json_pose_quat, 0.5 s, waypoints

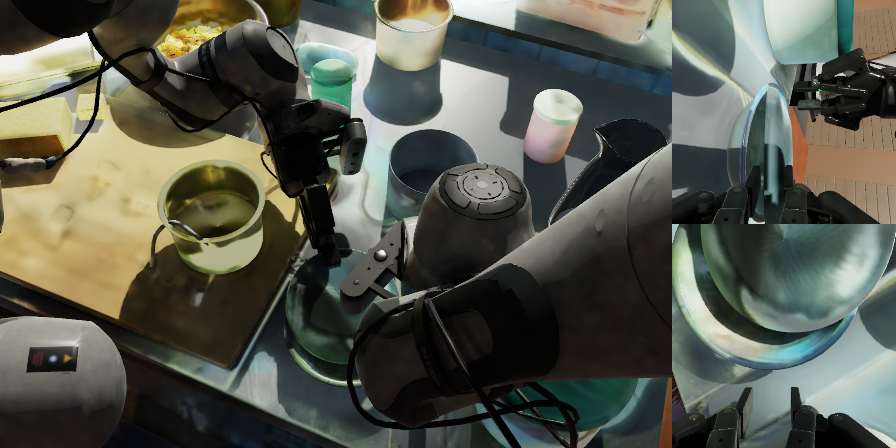R 308 17 61, 2 4 -100, 96 -28 1, 35. L 400 175 71, -72 -63 -30, -25 -17 95, 24. Camera -57 -21 811, 56 23 -80, 39 -92 1
{"right": {"position": [0.308, 0.017, 0.061], "rotation": [0.011, -0.798, -0.602, -0.022], "gripper": 0.035}, "left": {"position": [0.400, 0.175, 0.071], "rotation": [0.543, 0.727, -0.348, -0.236], "gripper": 0.024}}

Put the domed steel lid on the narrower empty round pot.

{"right": {"position": [0.308, 0.017, 0.060], "gripper": 0.036}, "left": {"position": [0.403, 0.178, 0.089], "rotation": [0.542, 0.727, -0.347, -0.237], "gripper": 0.000}}
